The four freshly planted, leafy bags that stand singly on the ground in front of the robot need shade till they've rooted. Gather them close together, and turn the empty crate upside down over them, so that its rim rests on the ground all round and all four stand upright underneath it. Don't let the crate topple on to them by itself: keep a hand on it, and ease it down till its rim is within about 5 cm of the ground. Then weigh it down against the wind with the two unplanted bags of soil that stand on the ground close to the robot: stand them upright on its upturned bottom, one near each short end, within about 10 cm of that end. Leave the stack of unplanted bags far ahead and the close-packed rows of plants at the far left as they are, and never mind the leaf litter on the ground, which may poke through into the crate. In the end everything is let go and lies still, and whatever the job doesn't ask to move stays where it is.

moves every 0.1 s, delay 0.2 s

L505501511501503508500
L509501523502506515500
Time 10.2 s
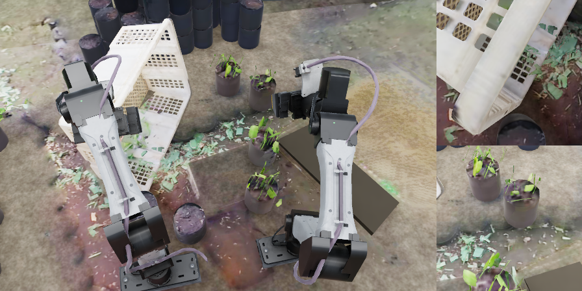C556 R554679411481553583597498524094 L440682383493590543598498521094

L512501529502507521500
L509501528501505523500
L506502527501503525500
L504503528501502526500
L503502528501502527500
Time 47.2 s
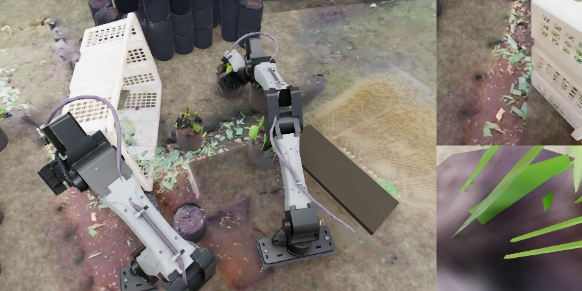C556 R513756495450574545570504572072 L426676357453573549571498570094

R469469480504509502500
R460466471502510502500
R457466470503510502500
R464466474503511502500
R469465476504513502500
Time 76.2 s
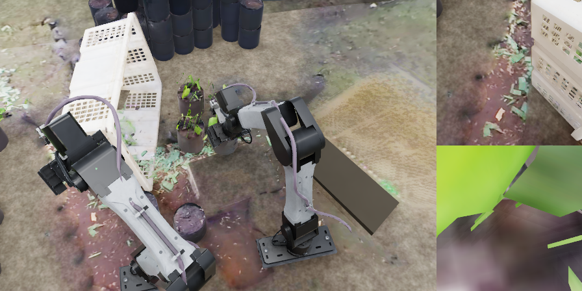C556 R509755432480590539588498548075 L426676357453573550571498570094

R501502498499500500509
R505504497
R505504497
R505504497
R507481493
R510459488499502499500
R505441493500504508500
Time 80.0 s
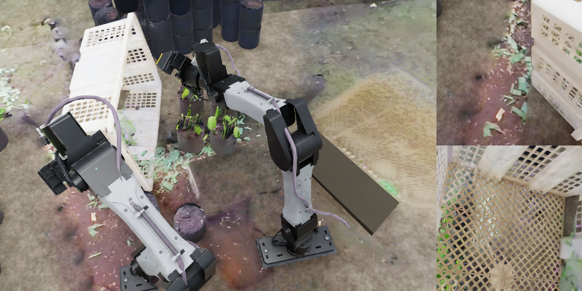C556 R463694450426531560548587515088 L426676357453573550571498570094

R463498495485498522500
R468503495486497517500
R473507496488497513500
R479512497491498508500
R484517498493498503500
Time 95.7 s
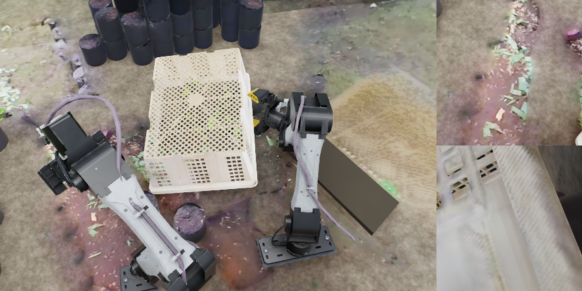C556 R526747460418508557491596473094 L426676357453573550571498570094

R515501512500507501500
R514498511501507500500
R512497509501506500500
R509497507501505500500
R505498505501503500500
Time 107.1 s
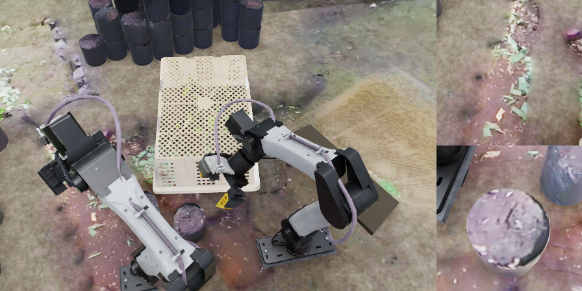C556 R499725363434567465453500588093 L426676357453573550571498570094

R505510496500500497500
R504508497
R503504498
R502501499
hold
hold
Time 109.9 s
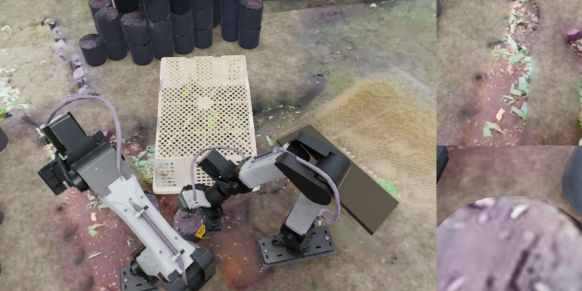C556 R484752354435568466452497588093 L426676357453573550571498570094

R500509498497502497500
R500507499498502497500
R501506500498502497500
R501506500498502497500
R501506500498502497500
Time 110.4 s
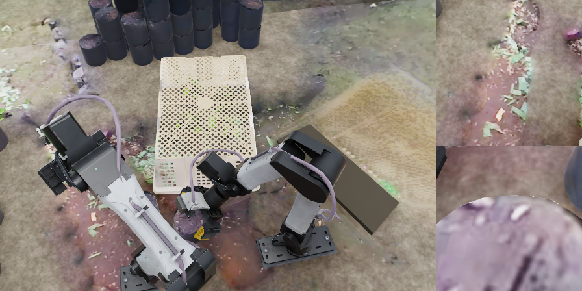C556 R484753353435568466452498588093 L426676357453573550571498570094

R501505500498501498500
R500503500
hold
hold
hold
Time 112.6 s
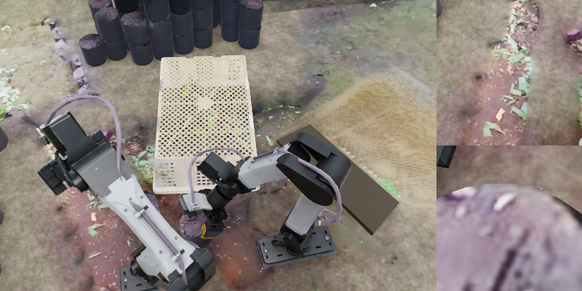C556 R487752352441573466455505589073 L426676357453573550571498570094

R492459501500506505500 L505508499498503499500
R495452500499510503500 L506512499497504498500
R495464502500509503500 L505512499497504498500
R495466505500511501500 L506513499497505498500
R498467506500513499500 L508515500497505498500
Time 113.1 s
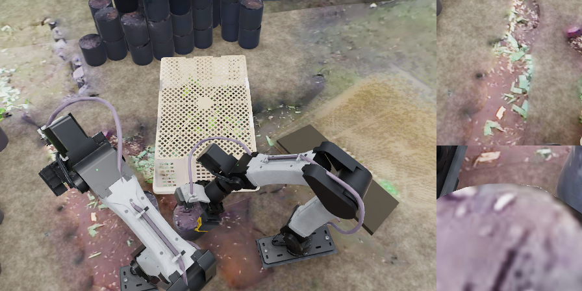C556 R484737352433568471460500592073 L426678357453574549572500569094

R498460506501515499500 L510516500497506498500
R495465508502512501500 L507513500498505498500
R494463511502513501500 L508513501498506498500
R496463512502515500500 L509514501498506498500
R498458512502516500500 L509515501498506497500
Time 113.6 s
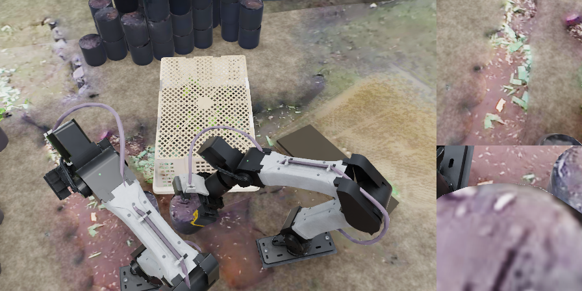C556 R484724352431569478471502596073 L429681356456575549575501566094

R496464512503513501500 L507512502498505498500
R496465523504514502500 L508513502498506498500
R498468532503516500500 L509514501498506498500
R500467538504517500500 L510515501498507498500
R500473549504518501500 L510515502498508497500
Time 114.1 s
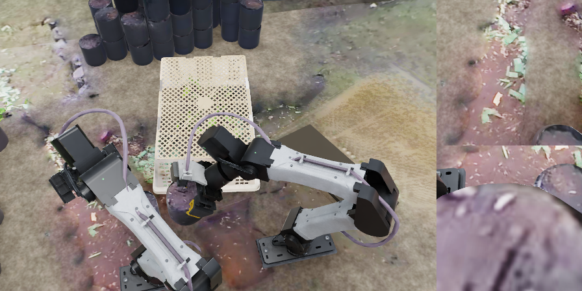C556 R484711353430570486484504599073 L431685355459576549578501563094

R501484556504518500500 L510515502498508497500
R503496558503518498500 L510516502498508497500
R502502542502513497500 L508512501498506498500
R502501542503512497500 L508512501498506498500
R502498547503512499500 L508513500498506498500
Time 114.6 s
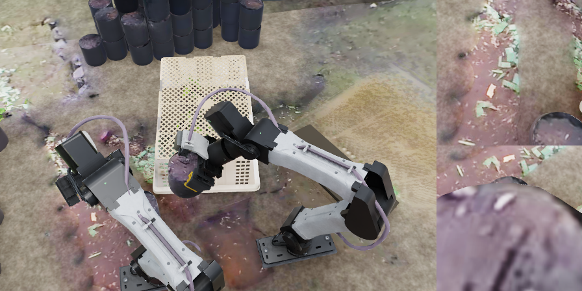C556 R485704370428569501504503600073 L433689355464578550582502557094

R503497556503515499500 L510516500498506498500
R502498544503511499500 L508512501499505498500
R501497542504510499500 L508512501499505498500
R502497547504512500500 L509513501498506497500
R504497556504514500500 L510515501498507497500
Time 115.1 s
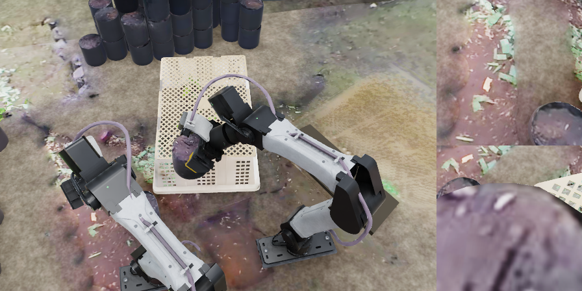C556 R486704383429570510517504598073 L435693354466580550584502554094

R504498545503512499500 L509512502499506498500
R505498545503512498500 L509512501499506498500
R505497548503513499500 L510513501498507498500
R506497557503516499500 L510515501498507497500
R506498547503513499500 L509512502498506497500
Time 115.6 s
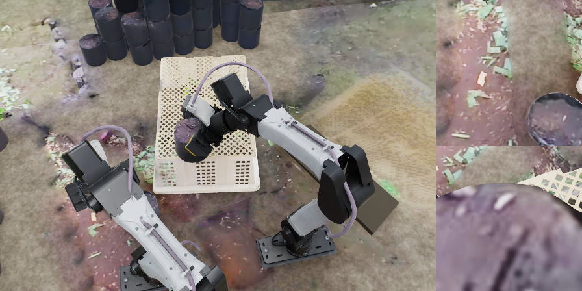C556 R487704397431570519529503596073 L437697354469581550587502550094

R507499547503514498500 L509512502499506498500
R508498550503514498500 L510513501499506498500
R509497558504517498500 L511515500498507497500
R509498549504515498500 L509511502499506498500
R510499549504515498500 L509512502499506498500
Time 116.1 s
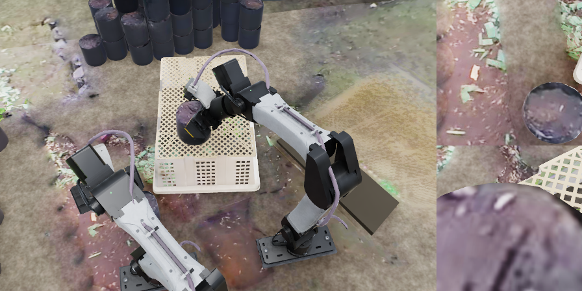C556 R487703413433569527542504591073 L439701353473583549589502545094

R510498551503515498500 L510513501498506497500
R511497559503517498500 L510514501498507497500
R512498549504515497500 L508511501499506498500
R513498549504516497500 L509512501499506498500
R513497551504516497500 L510513501499507498500
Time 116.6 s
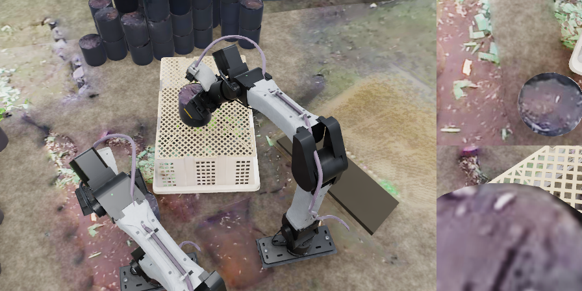C556 R488703428438570536554504584073 L441704353477584548591502541094

R513497559504518498500 L511515501498507497500
R515499549503516497500 L509511501499506497500
R517500549503517497500 L509511501499506498500
R516498552503517497500 L510512501499506498500
R516496558503519497500 L511515500498507497500
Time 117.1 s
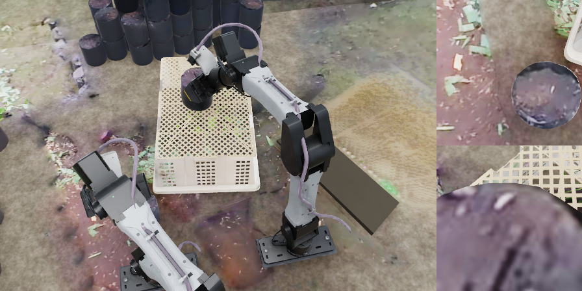C556 R489703441444570543564504577073 L443708353480586547593502536094

R517498548503516497500 L508511501499505498500
R519500548504517496500 L508511501499506498500
R519500550503518496500 L509512501499506498500
R518499558504520496500 L510514501499507497500
R519499548504517496500 L509511501499506498500
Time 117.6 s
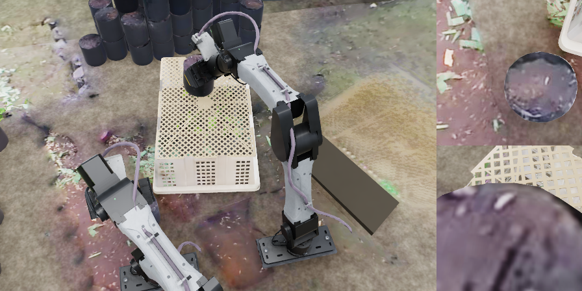C556 R489703456450571550573504568073 L445712352483587546595501531094

R519503547504518496500 L509511501499506498500
R517506549503519496500 L510512501499506498500
R514507553504520496500 L510514500499506497500
R516507545504518496500 L508511501499505498500
R517512536504515496500 L507510501500505498500
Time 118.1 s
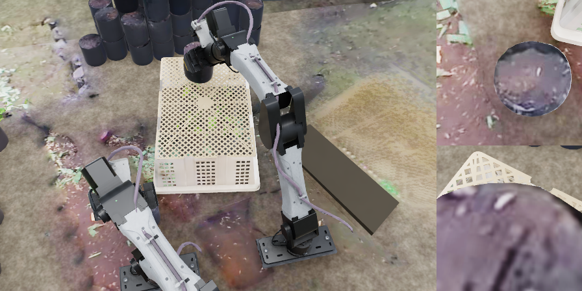C556 R488705472457571556582504557073 L448716352487588545597501526094

R516511530504513496500 L507509501500505498500
R515509527505512496500 L507509500499504498500
R514507526505511496500 L507508501499504498500
R515505524506510496500 L507507501500504498500
R514503523506510496500 L505507501500503498500
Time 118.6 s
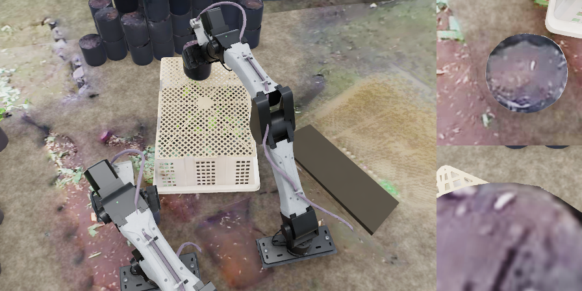C556 R487711478461572557586505551073 L449718352490589544597500522094

R514502521506509496500 L505507501500503498500
R514503521506509496500 L505507501500503498500
R514504521505509495500 L506506501500503498500
R514506520505509495500 L506505501500503498500
R515505517504509495500 L505505501500502498500
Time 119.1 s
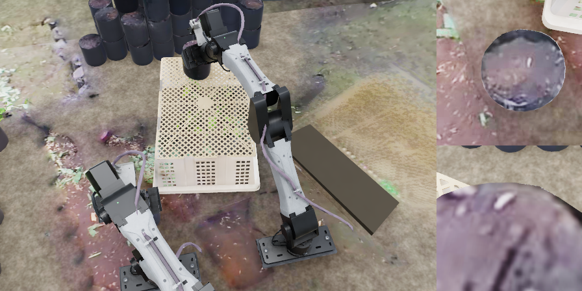C556 R486713481462571559587505550073 L449719352490589544598500521094

R515506515503509495500 L504505501
R515505515504508495500 L504504501
R515505514503508495500 L504504501
R516506513503508494500 L504503501
R515505513503508495500 L503502501
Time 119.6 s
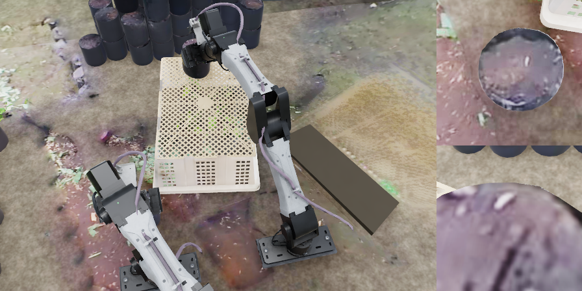C556 R486713482462570560587505549073 L450720352491590543598500520094

R515505512503507495500
R513505510503506495500
R511505507502505496500
R510504505500504497500
R507504502
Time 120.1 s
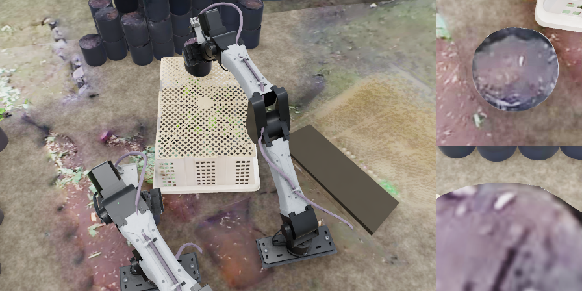C556 R488713485467570564589500545073 L451720352493590544598499519094

R505503501
R504503500
R504503500
R503503500
R503503500
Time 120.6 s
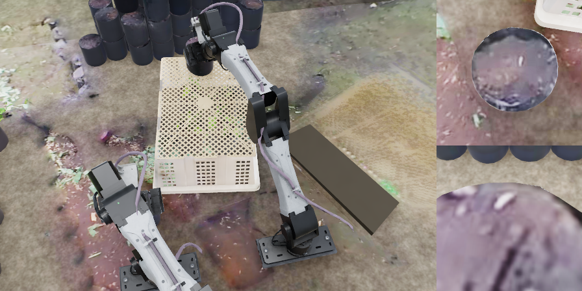C556 R489713486469570565590500544073 L451720352493590544598498519094

R503503500
R502503500
R501503500
R501503500
R501502500
R500503500
R500503500
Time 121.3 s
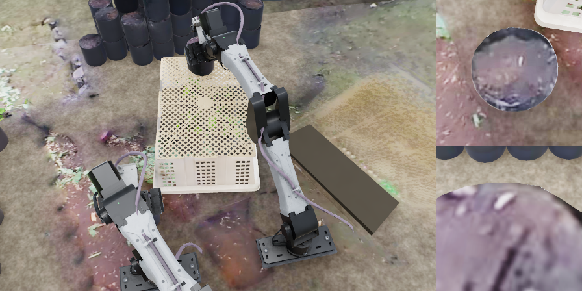C556 R490713486469570565590499543073 L451720352493590544598498519094

R500503500
R500502500
R500502500
R500502500
R500502500
R500502500500500500516 L499513506
R500502500500500500516 L498527513
R499503499500499500510 L499528510
R499492490 L498532507497498499500
R503480483 L495535509497497500500
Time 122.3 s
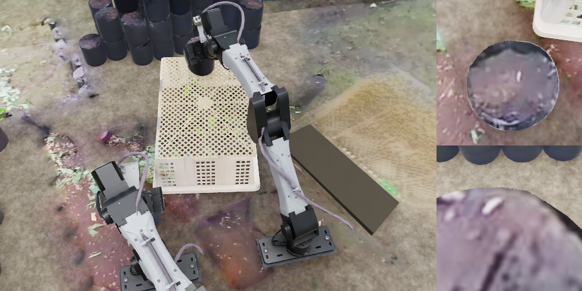C556 R491713487471569566591499542088 L451726356494588546599498516094

R504478481 L497532506496497500500
R506467476 L497534504495497499500
R506462475 L495532505497497500500
R506463476 L496533503496497500500
R503473481 L498523499496498500500
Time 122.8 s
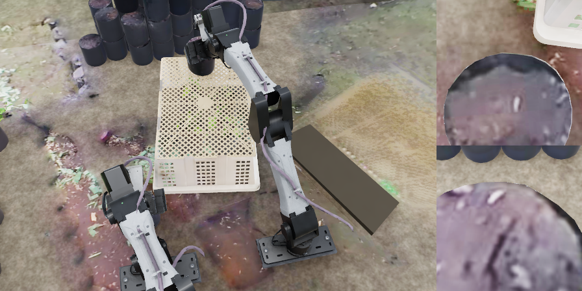C556 R493707483471570565591499542088 L450739362494588548599498517094

R501481483 L497518498496498500500
R500484483 L496516500497498501500
R500483482 L497517500497498501500
R499478484 L498516498497498501500
R499476484501498502500 L497513498497498501500
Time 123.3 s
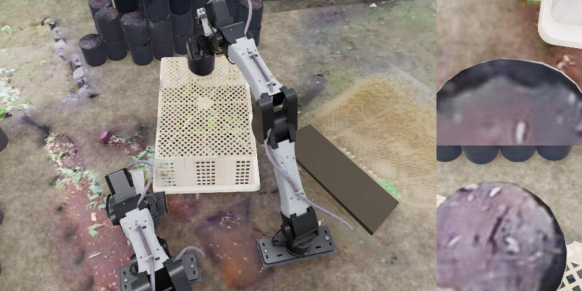C556 R495702479472571565591498541088 L450747363495588546599497517094

R498477485501498502500 L496512498497498501500
R498477486501498502500 L496511498497498501500
R498477486501497502500 L497512498497498501500
R497475487502497502500 L497511498
R497477488502497502500 L497508497
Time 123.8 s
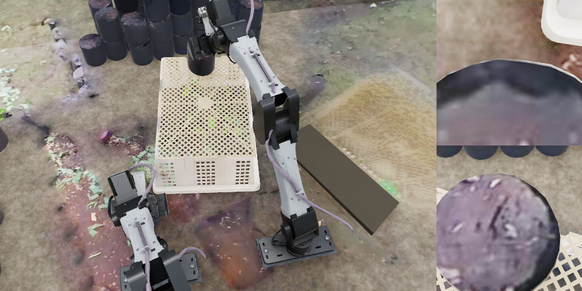C556 R496699477473572564591498541088 L450751364495589546598497517094

R496478489502497503500 L497505497
R496480489502497502500 L497502498
R496481489502497502500 L497502497
R496481490502498502500 L497502497
R496481489502497502500 L497502497
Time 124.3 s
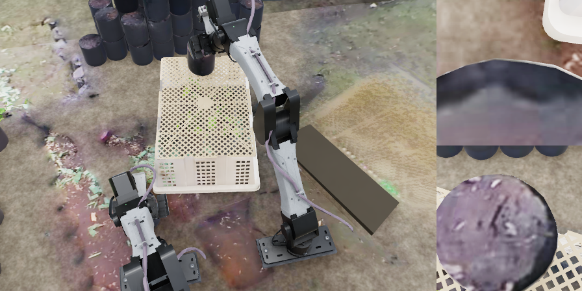C556 R497698477472571564591498541088 L450752364495589546598496518094

R496484491502498502500 L497502498
R495491493501498502500 L498502498
R495502496
R495511499497498500500
R496514500497498499500
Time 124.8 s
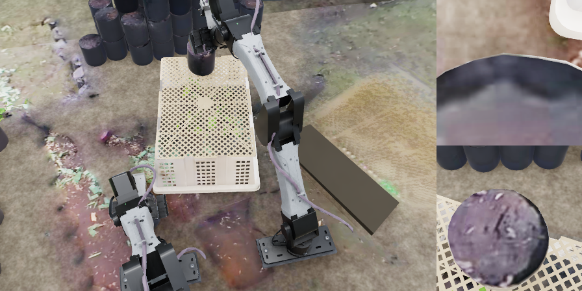C556 R497689475471568568591498541088 L449753363493590544598498519094

R497512500497499500500
R498512501497499499500
R498509501
R499508502
R499507502
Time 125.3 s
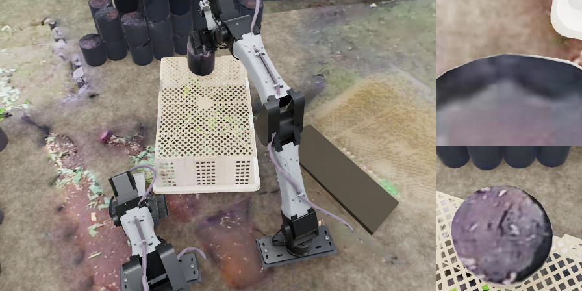C556 R497691474470569566591499542088 L449753363493590544598498519094

R499507502
R499507502
R499505502
hold
R500497501
R500496501
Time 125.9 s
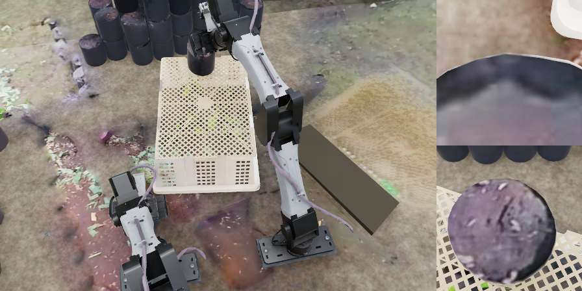C556 R497694475471570565591499542088 L449753363493590544598498519094

R500496501
R500498500
hold
hold
hold
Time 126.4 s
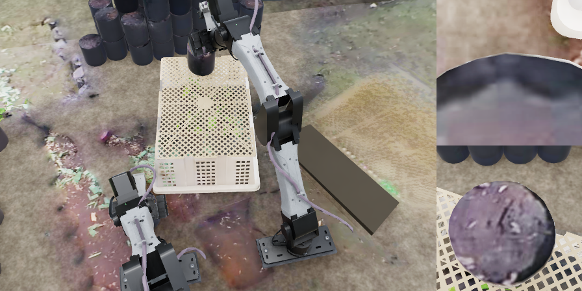C556 R497693475470570565591499542088 L449753363493590544598498519094

L500500500500501500494
L500500500500501500494
L500500500500501500488
L500500500500501500488
L500500500500500500488
L500500500500500500488
L500485500500500500488
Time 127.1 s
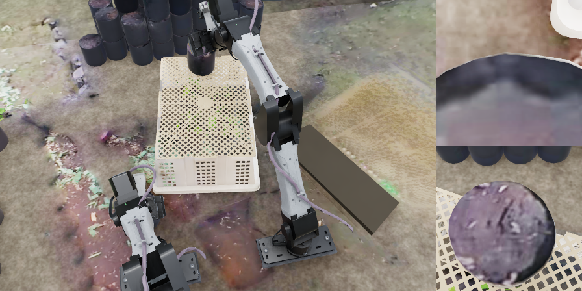C556 R497693475470570565591499542088 L449753363493590544598498519078

L500470500500500500488
L499471502501500500488
L495473512506500503488
L492474519509500504494
L491474519509500504494
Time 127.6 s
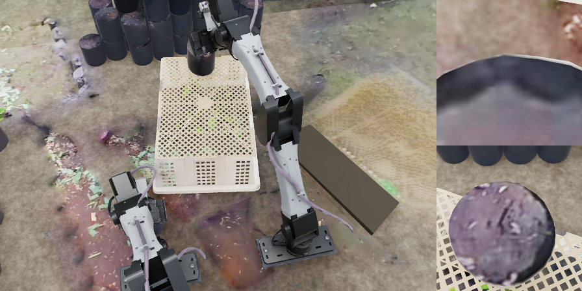C556 R497693475470570565591499542088 L451752358497593536598496518073

L491474519509500504494
L491474519509500504504
L492455519509503504500
L494439515508506503500
L496430512507509502500
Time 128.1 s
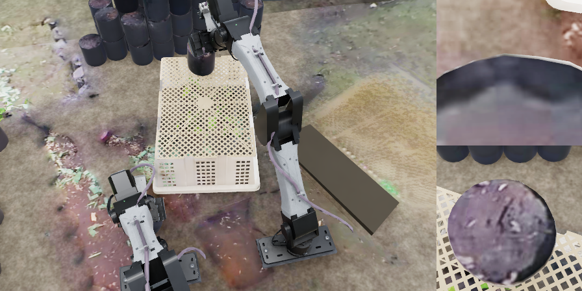C556 R497693475471570565591499542088 L450748360496593538598497518073

L498429511506511501500
L501431510506512500500
R500498500 L502433511505513499500
L510438516505513499500
R500498500 L518441522505513499500
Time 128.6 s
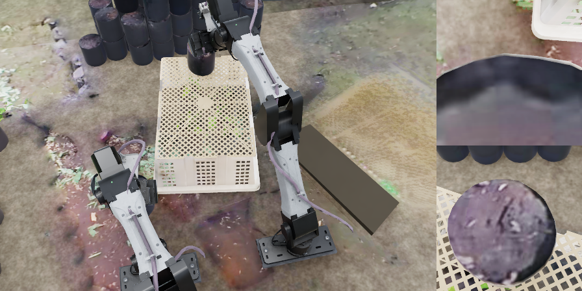C556 R497693475471570565591499542088 L449720361498592539600499508073

L527457528505512498500
L533472530503510497500
L532485528501505497500
L531491528500502497500
R500498500 L529493530501501498500
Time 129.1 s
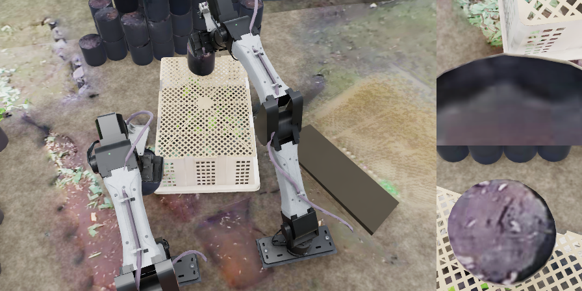C556 R497693475471570565591499542088 L458704371506591542599499488073

R500498500 L528494530502500499500
R500498500 L529494530502501499500
L530494530502501499500
L529493530502501499500
L530493531502501499500
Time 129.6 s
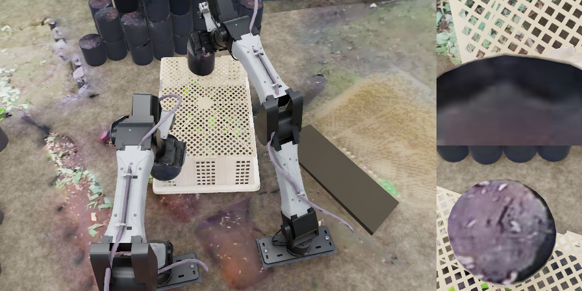C556 R497693475471570565591499542088 L471703382510591540598499480073

L531493531502502499500
L531492531503502499500
L531494531503503499500
L530496530503503500500
L528497528503502500500
